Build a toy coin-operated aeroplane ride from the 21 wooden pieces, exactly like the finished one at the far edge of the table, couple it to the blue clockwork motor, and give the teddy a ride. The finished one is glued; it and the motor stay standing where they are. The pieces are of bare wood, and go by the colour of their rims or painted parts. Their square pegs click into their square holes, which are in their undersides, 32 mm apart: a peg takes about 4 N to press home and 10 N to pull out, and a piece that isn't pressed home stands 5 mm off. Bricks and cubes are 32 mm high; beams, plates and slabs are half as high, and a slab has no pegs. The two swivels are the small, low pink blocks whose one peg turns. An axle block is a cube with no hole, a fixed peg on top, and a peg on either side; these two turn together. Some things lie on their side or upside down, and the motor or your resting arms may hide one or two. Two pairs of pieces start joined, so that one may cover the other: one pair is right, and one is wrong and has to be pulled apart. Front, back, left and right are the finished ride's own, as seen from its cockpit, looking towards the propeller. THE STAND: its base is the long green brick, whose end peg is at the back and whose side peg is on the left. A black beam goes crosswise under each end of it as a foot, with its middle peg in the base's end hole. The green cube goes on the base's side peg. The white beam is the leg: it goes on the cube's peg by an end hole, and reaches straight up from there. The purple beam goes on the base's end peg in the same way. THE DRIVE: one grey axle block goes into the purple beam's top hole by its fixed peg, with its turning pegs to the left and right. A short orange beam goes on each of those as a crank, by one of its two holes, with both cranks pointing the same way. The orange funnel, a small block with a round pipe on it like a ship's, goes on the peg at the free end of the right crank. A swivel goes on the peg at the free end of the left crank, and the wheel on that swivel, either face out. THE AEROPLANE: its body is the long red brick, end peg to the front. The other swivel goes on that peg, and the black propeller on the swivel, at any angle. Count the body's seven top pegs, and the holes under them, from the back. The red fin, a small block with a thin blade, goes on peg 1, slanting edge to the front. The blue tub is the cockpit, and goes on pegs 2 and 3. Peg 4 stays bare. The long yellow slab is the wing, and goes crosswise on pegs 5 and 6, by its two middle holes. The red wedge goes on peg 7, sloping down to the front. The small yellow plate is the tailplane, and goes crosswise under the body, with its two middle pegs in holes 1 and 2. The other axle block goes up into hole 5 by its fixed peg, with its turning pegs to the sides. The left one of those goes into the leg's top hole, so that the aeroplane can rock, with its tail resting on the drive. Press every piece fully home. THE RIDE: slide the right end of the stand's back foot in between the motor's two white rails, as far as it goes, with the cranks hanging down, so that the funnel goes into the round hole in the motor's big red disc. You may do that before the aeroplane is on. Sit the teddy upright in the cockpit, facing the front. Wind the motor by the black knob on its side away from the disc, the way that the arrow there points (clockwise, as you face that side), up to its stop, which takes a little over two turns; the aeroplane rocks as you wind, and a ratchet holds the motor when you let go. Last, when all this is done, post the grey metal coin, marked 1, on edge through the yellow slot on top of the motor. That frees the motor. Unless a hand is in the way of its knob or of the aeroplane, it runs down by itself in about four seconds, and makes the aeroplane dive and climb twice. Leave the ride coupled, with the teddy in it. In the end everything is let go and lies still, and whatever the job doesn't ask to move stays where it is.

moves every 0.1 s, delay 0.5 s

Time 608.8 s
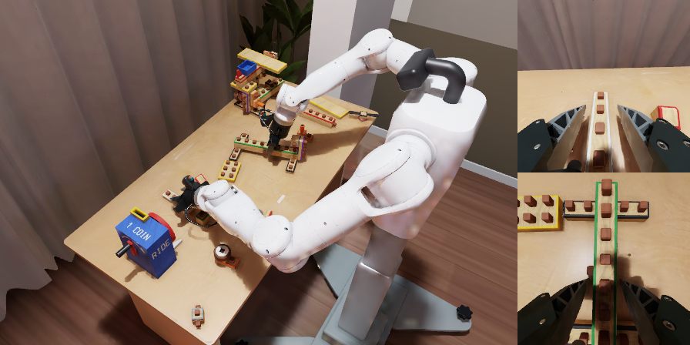C545 R508748533475596507528500596048e593647539 L425745474432550553561500579048e509680380

L484515513
L487512511
L490507509
L492505507
L495503504
L498501502
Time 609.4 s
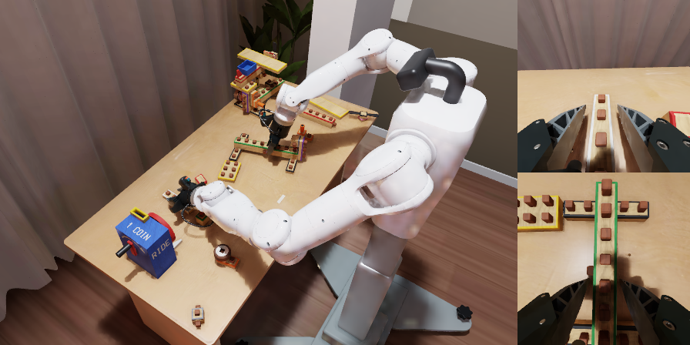C545 R508748533475596507528500596048e593647539 L420748477431550553561500579048e509681386

L500500501500500501460
L501500501500500501460
L501501501500501500465
L501501501500501500470
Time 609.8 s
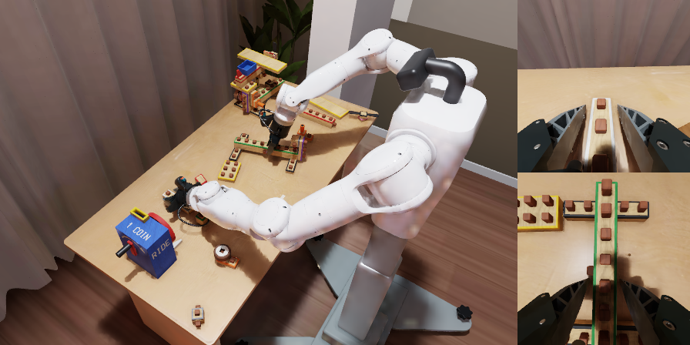C545 R508748533475596507528500596048e593647539 L417751480431550553561500580048e509681394

L500501500500500500470
L500501500500500500470
hold
hold
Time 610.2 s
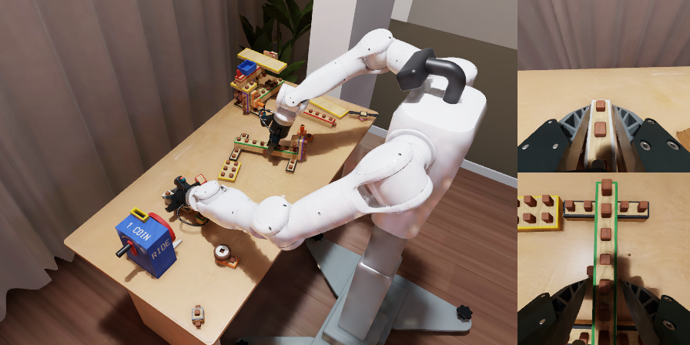C545 R508748533475596507528500596048e593647539 L416751480430549553561500580031e509681395

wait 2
L500490500
L500479500
L510466495
L518459490
L536470481502499500490
L550483475
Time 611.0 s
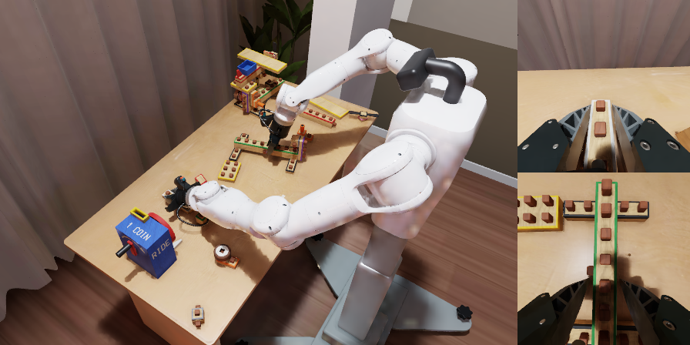C545 R508748533475596507528500596048e593647539 L416751480431549553561500579031e509681394

L559495472
L558497471e520499453
L556498471500499499490e521498459
L554499471
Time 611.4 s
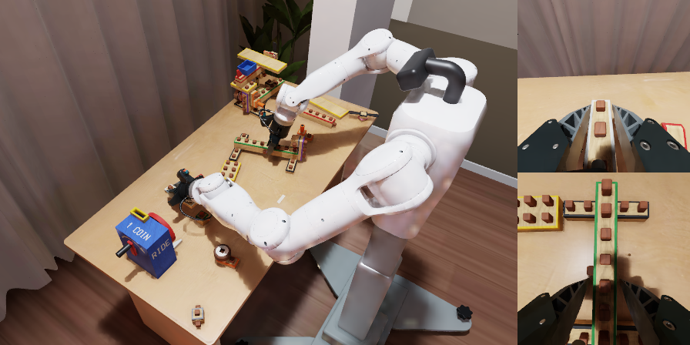C545 R508748533475596507528500596048e593647539 L422739477430549552560501580031e508679382

L546499478
L537499481
L528499486
L522499489
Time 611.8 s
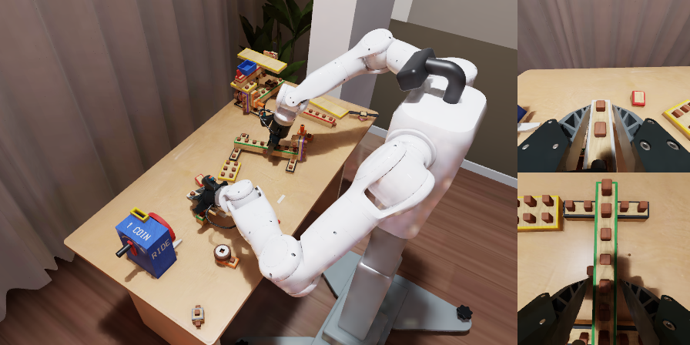C545 R508748533475596507528500596048e593647539 L444737465430549551559500581031e513677362

L511498494
L504498498
L500497500
L500497501
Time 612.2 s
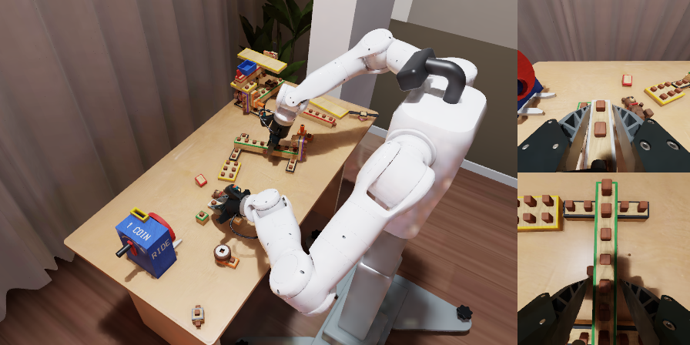C545 R508748533475596507528500596048e593647539 L460737456430550551559500581031e518674352

L499497501
L499497501
L499498501
hold
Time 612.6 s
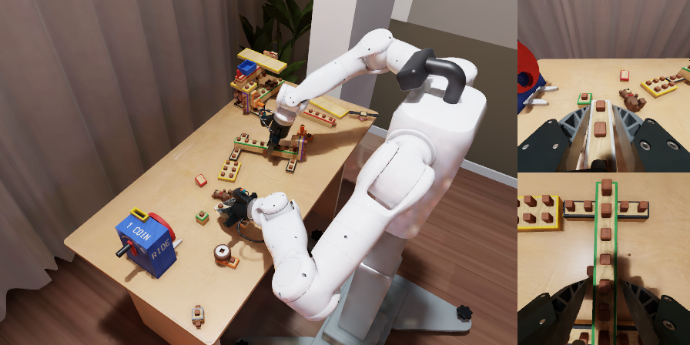C545 R508748533475596507528500596048e593647539 L465737454430550551559500581031e519673349

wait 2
L489500499
L479500498
L471501497
L471501497
L471501497500499501490
L472501498
L483504499
L493505499
L500505500
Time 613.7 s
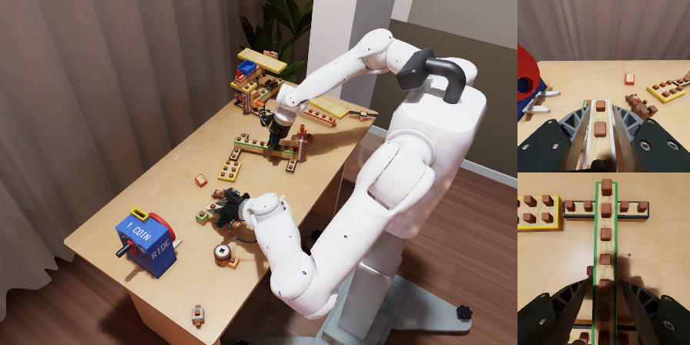C545 R508748533474596507528500596048e593647539 L457737454430550551559500581031e518672350

L500503500
L501502500
L501502500
L501502500
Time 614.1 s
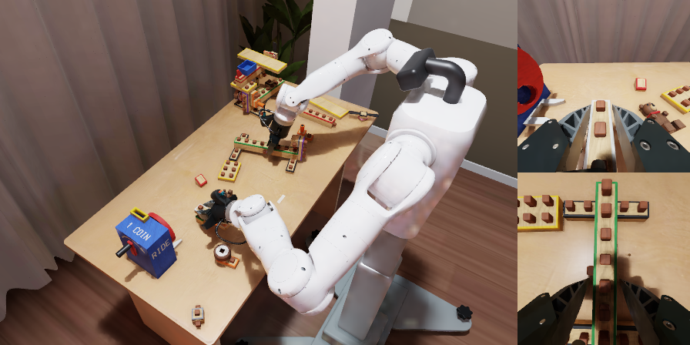C545 R508748533474596507528500596048e593647539 L449738453429549551558500581031e517673352

L501502500
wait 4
L501501500
L501502500
L500502500
L500502500
L500502500
L500502500
L500502500
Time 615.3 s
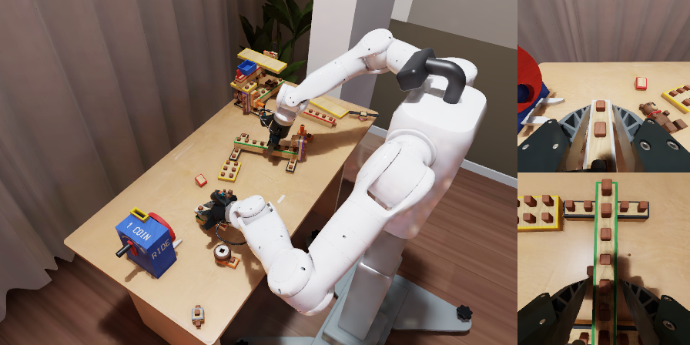C545 R508748533474596507528500596048e593647539 L449739453429549551558500581031e517673352

L500502500
L500503500
L499503501
L499502501
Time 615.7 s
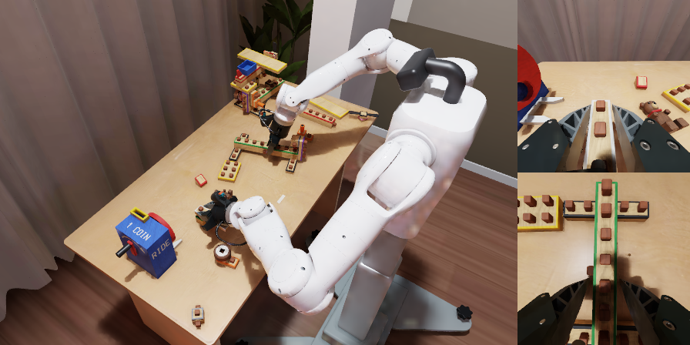C545 R508748533474596507528500596048e593647539 L449740453429549551558500581031e517674352

hold
hold
hold
L500501500
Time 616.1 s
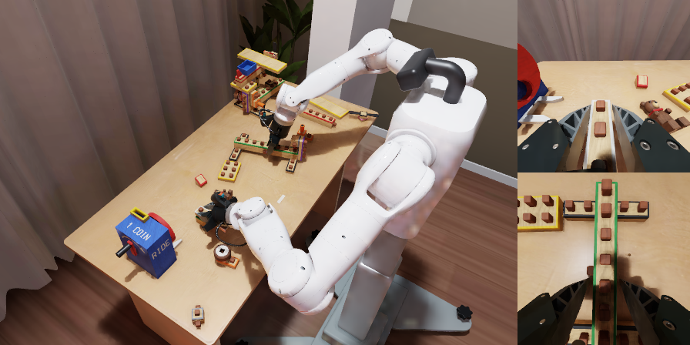C545 R508748533474596507528500596048e593647539 L449741453429549551558500581031e517674353

L501504500
L501505499
L501506499
L501507498
L502508498
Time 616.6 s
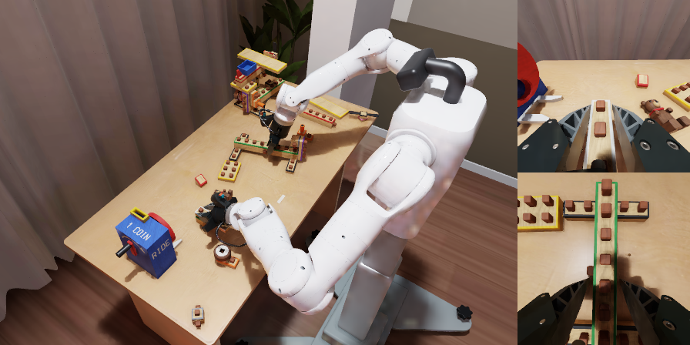C545 R508748533474596507528500596048e593647539 L449741453429549551558500581031e517675353

L502507498
L502505498
L502504498
L502504498
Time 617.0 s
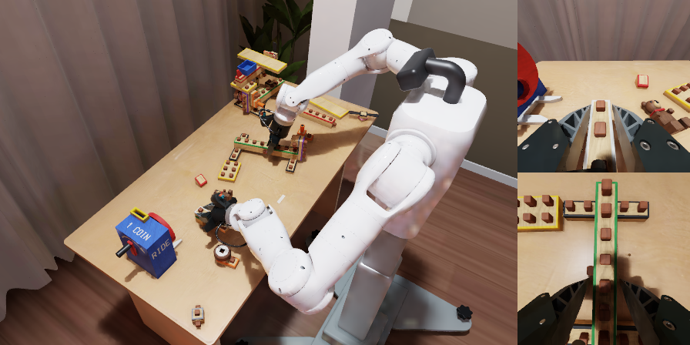C545 R508748533474596507528500596048e593647539 L448742453429548551559500581031e517675353

L502504498
L501503498
L501503498
L501503499
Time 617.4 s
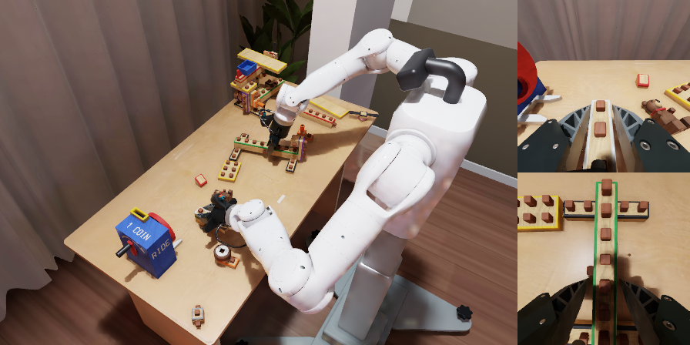C545 R508748533474596507528500596048e593647539 L448743453429548551559500581031e518675354

L502503499
L501503498
L501502499
L501502499
L501502499
L501502499
L501502499
R502492500 L501490500
R504484499 L501478500
R507475500501500502500 L502466506503494494490
R508469501501499503500 L502457511507488489490
R511470506501499504500 L506450520509486485490
R513474511501499505500 L508448522509484483490
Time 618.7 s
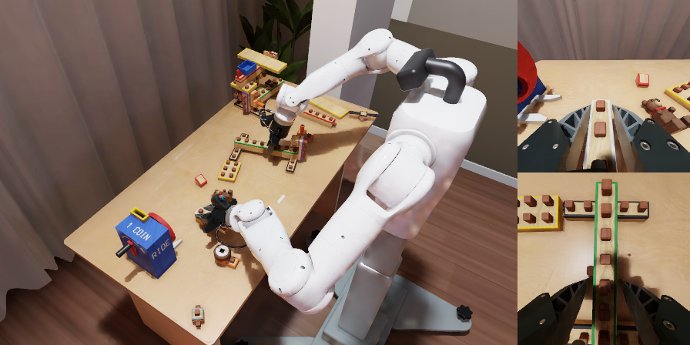C545 R508747533475596507528500596048e594646539 L449743453429549551558500581031e517675353

R514482512501499505500 L512449530510483483490
R512486510501500504500 L517454535511483483490e493523538
R504499499500501499500 L522465540511483482490e495526548
R497510490499502495500 L524474542510483481490
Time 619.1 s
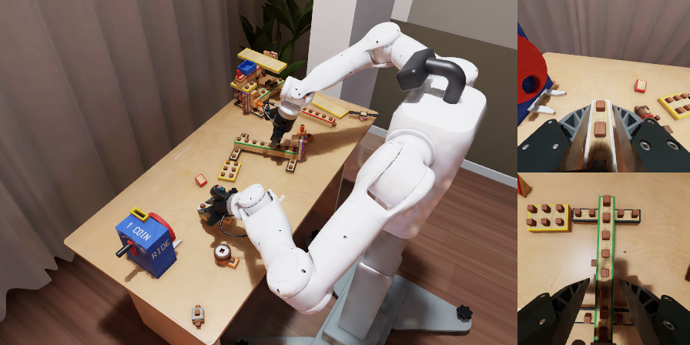C545 R511738533472596508527500596048e599642541 L452734453432559543547490588031e516673353

R495514485499502494500 L525483544510483481490
R496514487499501495500 L525487544510482481490
R497508493499500497500 L526491543509482480490
R499503498 L526491543509482480490e475471534
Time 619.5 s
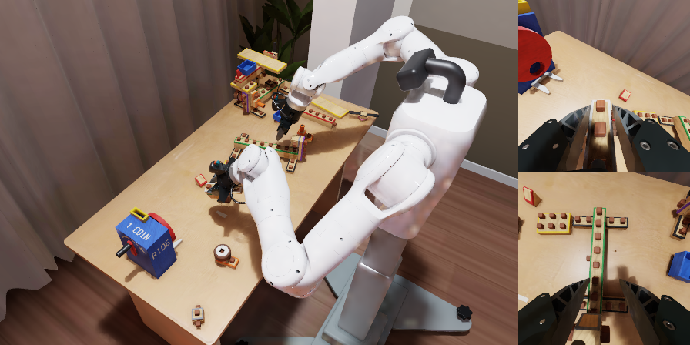C545 R515732536467594509527501596048e607639544 L459720463440573533517472594031e514679365

L522492539508483483490
L522495539508483483490
L525506538508483480490e500494532
L524511537507482480490e504499529
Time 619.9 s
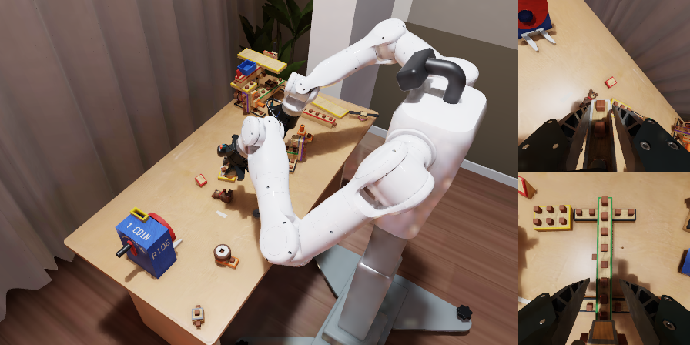C545 R514736532473596508529500596048e602640542 L469717476453584529487462591031e513686384

L520520532507482481490
L520527530508482480490
L517535523508481479490
L515538520508482478490e522520511
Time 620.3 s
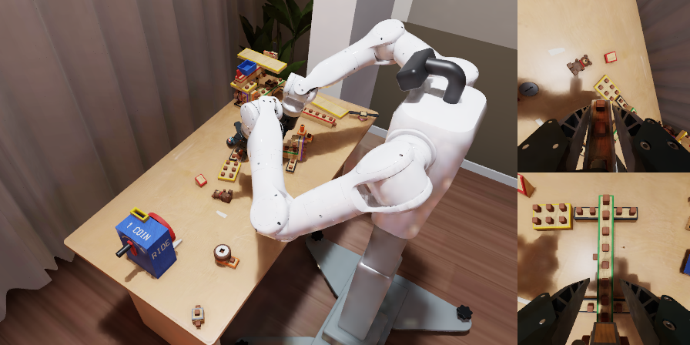C545 R514737531474596507529500596048e601640542 L483717494475592530449461577031e508679399

L512537516507483480490e521517509
L509534514506484482490
L509525512505487485490
L506520509504490488490
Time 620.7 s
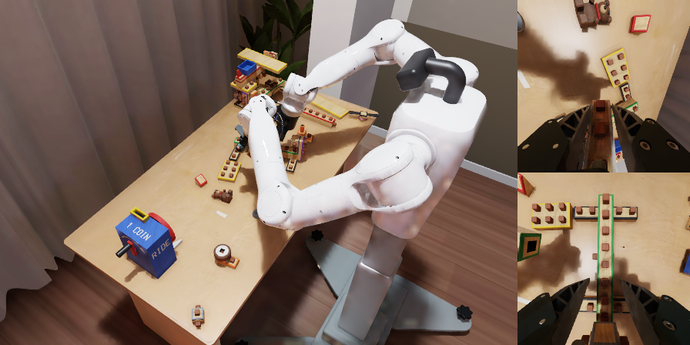C545 R514737531475596507529500596048e601641542 L491727507494593536422473556031e513683408

L501508506502495494490
Re498495499 L499501502
Re498495499 L497495502
L497495502
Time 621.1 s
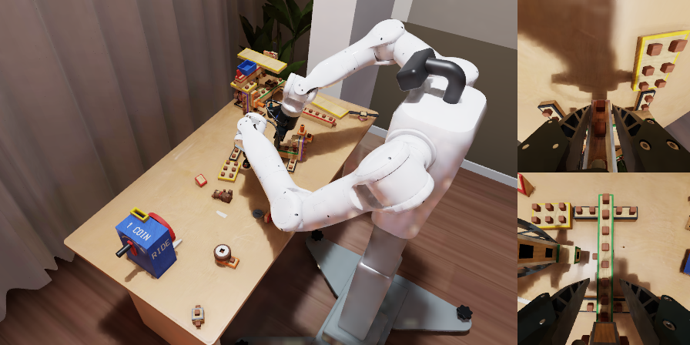C545 R514737531475596507529500596048e601640542 L497742513510589544407493535031e521690411

L497495502
L497495502
L497496502
L498497501
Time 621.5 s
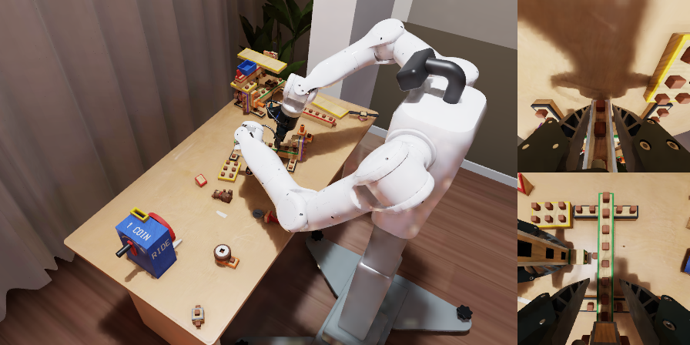C545 R514737531475597507529500596048e600640542 L499747514514587547404500529031e525692413

hold
hold
hold
hold
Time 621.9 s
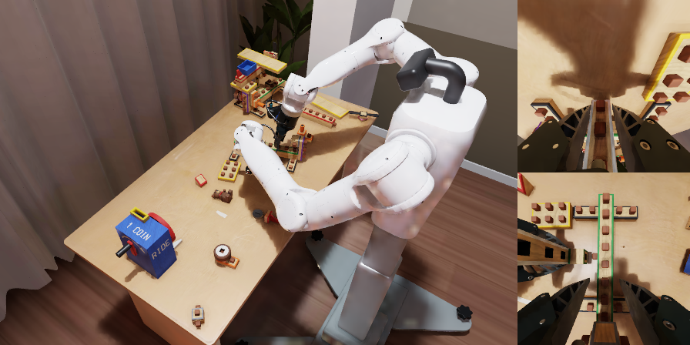C545 R514737531475596507529500596048e600640542 L498746515514587547404500529031e525692413

R498510501
R495521502
R496525502
R497522500
R498516500
R499513500
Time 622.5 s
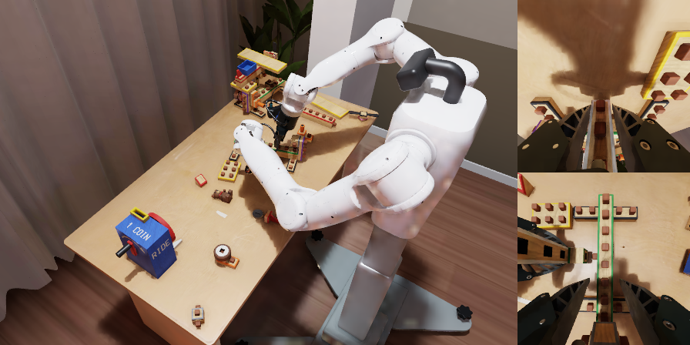C545 R513737531474596507529500596048e600640542 L498746515514587547404499529031e525692414

R500508501
R500505500
R500502500500499500460
R500501500500499500460
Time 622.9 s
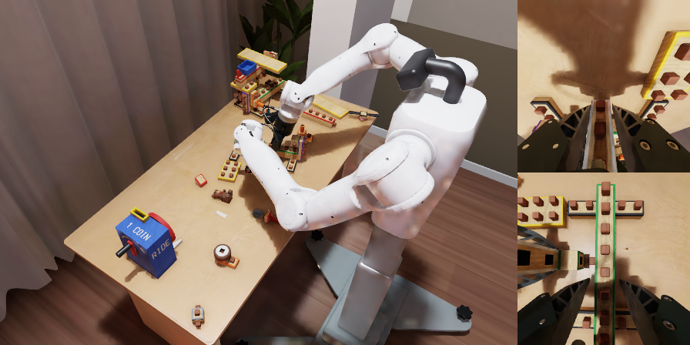C545 R511745532474596507529501596048e596643540 L498746515514587547404499529031e525692414

R501501501500500500465
R501501500500500500470
R501501500500500500470
R501501500500500500470
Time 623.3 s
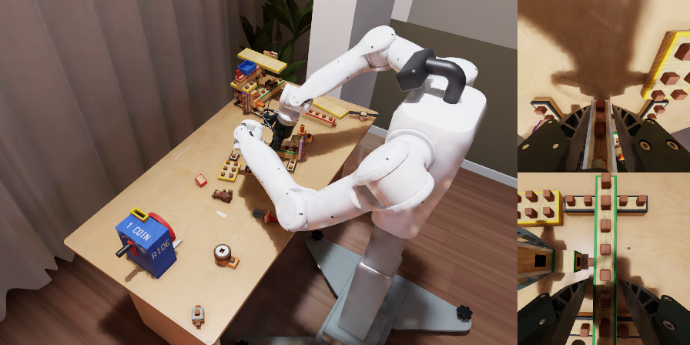C545 R511747532474596507529501596042e595645540 L498746515514587547404499529031e525692414

hold
hold
hold
hold
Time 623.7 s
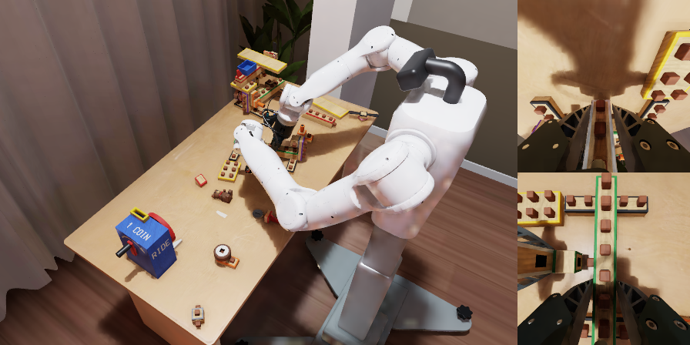C545 R511747532474596507528501596031e595645540 L498746515514587547404499529031e525692414

L502499503
L503499506
L502499506
L501500504
L501501503
L501501503
L501501503
L501501503
L502501503
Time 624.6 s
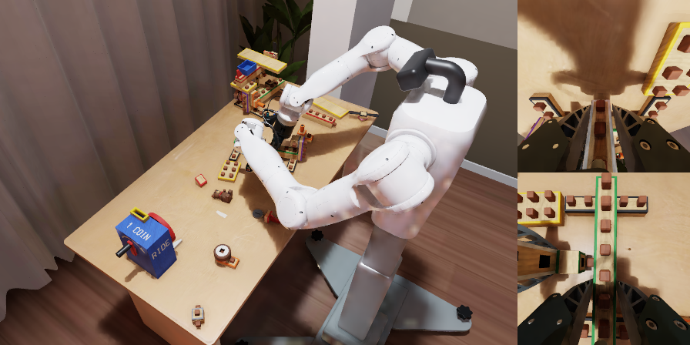C545 R511747532474596507528501596031e595645540 L498745517514587548404500529031e525691415

L502502502
L501502502
L501502503e506501506
L502501504e506501506
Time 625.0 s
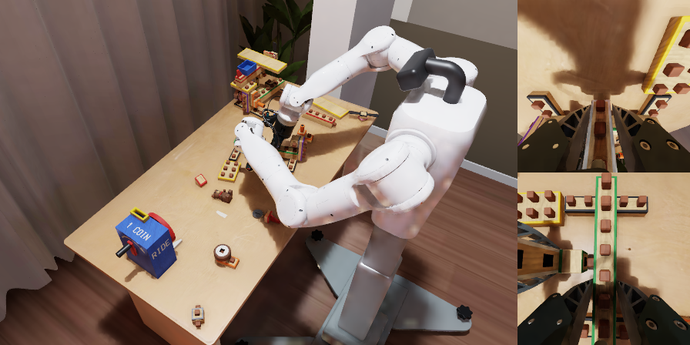C545 R511747532474596507528501596031e595645540 L499745518514587548404500529031e525691416

L504500503
L503500502
L503500502
L503500502
